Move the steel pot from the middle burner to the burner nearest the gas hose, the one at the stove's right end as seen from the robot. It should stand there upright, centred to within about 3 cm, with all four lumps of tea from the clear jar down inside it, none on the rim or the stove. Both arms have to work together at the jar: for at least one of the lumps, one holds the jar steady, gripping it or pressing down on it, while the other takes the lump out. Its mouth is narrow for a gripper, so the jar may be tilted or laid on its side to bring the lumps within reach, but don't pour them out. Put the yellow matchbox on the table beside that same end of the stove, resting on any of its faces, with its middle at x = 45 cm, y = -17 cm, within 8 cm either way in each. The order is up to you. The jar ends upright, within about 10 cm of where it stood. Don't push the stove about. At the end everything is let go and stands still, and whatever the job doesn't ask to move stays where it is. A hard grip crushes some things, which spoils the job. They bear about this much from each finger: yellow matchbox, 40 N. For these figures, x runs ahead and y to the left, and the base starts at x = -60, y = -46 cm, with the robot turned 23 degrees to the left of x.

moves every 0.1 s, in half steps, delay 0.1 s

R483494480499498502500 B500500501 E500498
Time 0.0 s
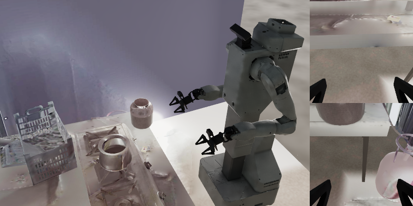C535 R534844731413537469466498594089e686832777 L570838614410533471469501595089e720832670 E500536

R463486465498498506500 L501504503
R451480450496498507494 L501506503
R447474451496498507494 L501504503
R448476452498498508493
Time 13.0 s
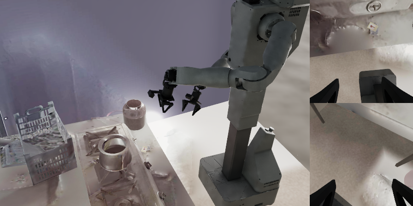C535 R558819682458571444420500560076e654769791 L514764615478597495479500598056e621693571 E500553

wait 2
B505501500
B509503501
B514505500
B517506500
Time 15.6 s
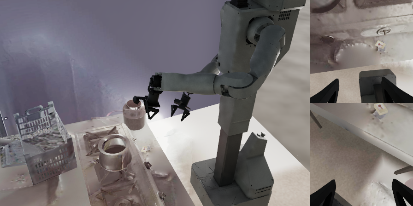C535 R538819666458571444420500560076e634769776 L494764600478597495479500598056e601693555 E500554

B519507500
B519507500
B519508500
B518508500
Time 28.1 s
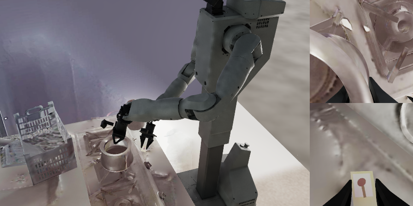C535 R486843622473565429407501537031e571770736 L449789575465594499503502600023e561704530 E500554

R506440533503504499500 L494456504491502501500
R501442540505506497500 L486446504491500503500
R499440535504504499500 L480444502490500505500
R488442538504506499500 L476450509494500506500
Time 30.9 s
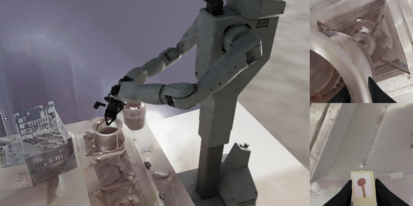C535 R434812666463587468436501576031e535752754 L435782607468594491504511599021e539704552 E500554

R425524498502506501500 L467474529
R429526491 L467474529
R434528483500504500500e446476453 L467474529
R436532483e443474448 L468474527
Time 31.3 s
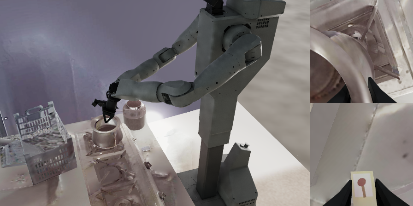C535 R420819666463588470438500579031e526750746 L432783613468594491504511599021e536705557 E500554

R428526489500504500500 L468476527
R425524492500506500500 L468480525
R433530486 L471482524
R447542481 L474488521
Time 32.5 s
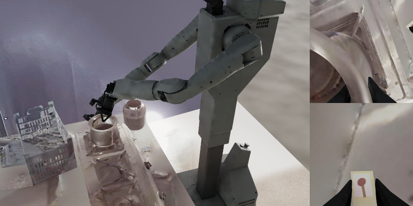C535 R399844663463589472441501581031e509741708 L426788621467594490504512599021e531708567 E500554

R490506486 L489496501
R491498489 L492496499
R497502491e496494473 L494496498
R495506490e497512497 L494500498
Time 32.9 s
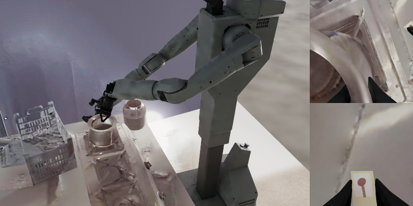C535 R397844660462588472441501581031e506735694 L425788621466593490504512599021e531708568 E500554

R497512503 L494506498
R500512506 L496508501
R501508504 L497508501
R501504503 L496508501
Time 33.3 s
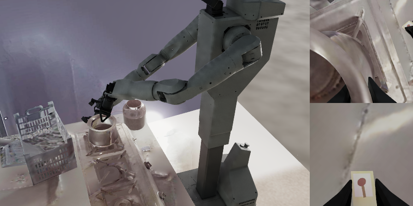C535 R397845660462588472441500581031e506736693 L425788621465593489504513599021e531709568 E500554

R501504503 L494506498
L495506496
L497506497
L496506499
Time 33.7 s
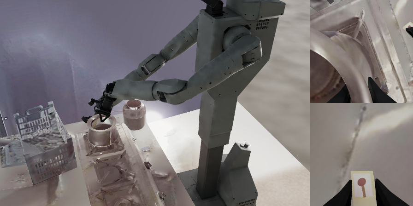C535 R397845661462588472441500581031e506736693 L424788621465593489504513599021e531709568 E500554

L498506499
L499506497
L499506497
L498506499
L498506499
L498506499
L501506498
L501506498
R500502500500500500520 L501506498500498500530
R500502500500500500520 L502506501500500500530
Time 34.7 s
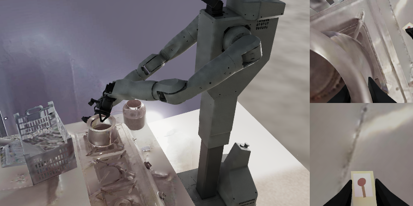C535 R397845660462588472441500581034e506736693 L424788621464593490504513599026e531709569 E500554

R500504500500500500513 L502502501500500500519
R502508507 L497496501
R502506507 L496496501
hold
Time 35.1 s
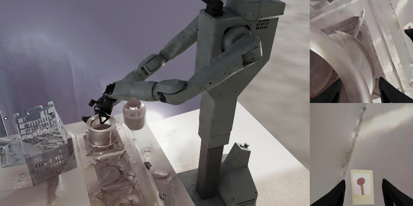C535 R397846661462588472441500581050e506736694 L425790621465593490503512599050e531710569 E500554

R500500494
R499502496
R501508509e500500494
R501502509 L508486503
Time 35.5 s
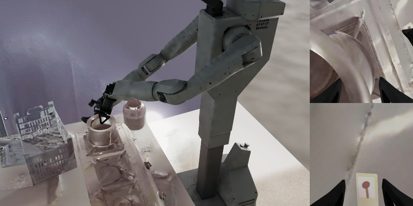C535 R397845660462588471441501580050e506737695 L424789621465593490503512599050e531710568 E500554

R503486497 L508486503
R509484499 L505492504
R515474524 L505482497
R522438537 L519452500
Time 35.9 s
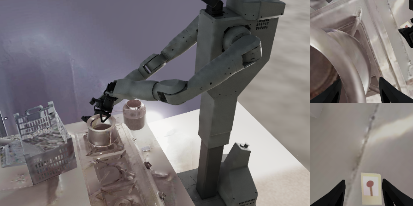C535 R398842658463588471440501580050e508741706 L426787622465593490504513599050e531709567 E500554

R529400535e531526660 L527422507
R532394536501496503500e526510650 L533428502502502507500
R534396537501492503500e521500635 L541452497503502511500
R528416537504490501500e514492604 L541478490503500511500
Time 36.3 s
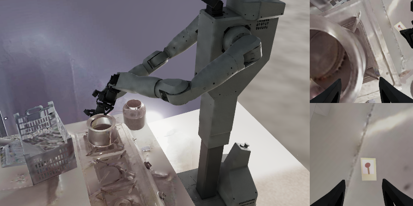C535 R403829662464588471440502580050e512745727 L431774624462592491504511599050e534705560 E500554

R526428536504486501500e506482590 L555498487504500514510
R525438533504482501500 L566502490506500521510e554510432
R530444529502476501500 L581506491508502521511e566516427
R525442533504476501500 L580506486507502523506
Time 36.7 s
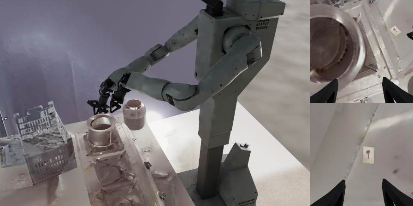C535 R410815666468589467431502573050e514741744 L441770623450586494503508600060e542705548 E500554

R522444537506476502500 L580506488509502524508
R518442533503476503500 L578506492509502524506
R514432528501474504500e483438566 L582514495506502521509
R517432531503474503500e483432566 L583514498506500521506e581552464
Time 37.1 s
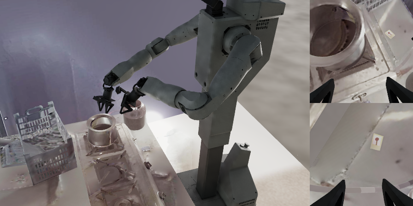C535 R419809671477590464419502559050e514734757 L456769622435576499503504600070e555709537 E500554

R516428535503474503500 L582516502506500521500e585562471
R515428532503474505500 L585520503505500523500e590564475
R522438530503474505500 L597532507504502518500
R530450529503474503500 L589534504503500516500
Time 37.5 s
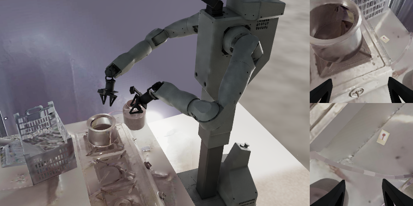C535 R426798676485591462409502542050e512723769 L470770623423564502504501600074e569718531 E500554

R535458528503474503500 L580528507503500518500e582556493
R535462528503476503500 L571520509502500520500e588566502
R536466526503476505500 L580526512503498522500e597572505
R536468526503478505500e508458539 L604544517502500520500e611574509
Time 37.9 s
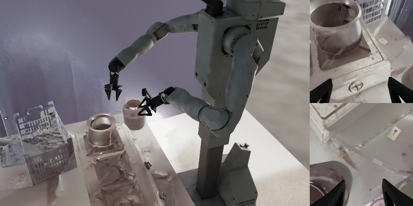C535 R435792681492592461403503525050e513715777 L481771623415553503504501600074e582725529 E500554

R543474529503476503493e512458540 L602542517503500518500e610568511
R551474531503474503493 L589532510502498520500e606558512
R549476529504474506493 L563524508502498513500e582546512
R555482531505476504500 L542520506e561536514
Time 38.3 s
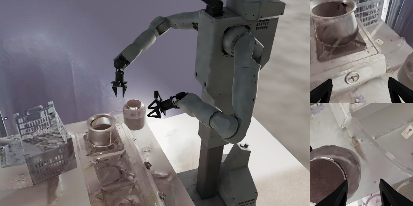C535 R447789687499593463400502508042e516708785 L494776626410543503504501600074e596735531 E500554

R560490530503476503495 L524516504
R556492529503476503500 L511510504
R533494521503484503500 Le524520510
R523504514501492504500 Le531526514
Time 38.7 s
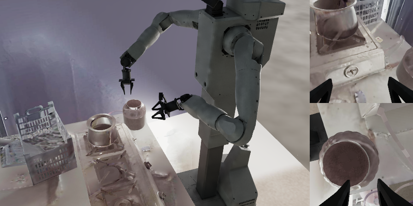C535 R459788692505594465400502492037e521703791 L498777626409542503503500600074e603739533 E500554

R518510508499494504500 L507510504
R521512507499494502500 L518522510
R518514510501494503500 Le529522516
R516512508 L491492495e534528519
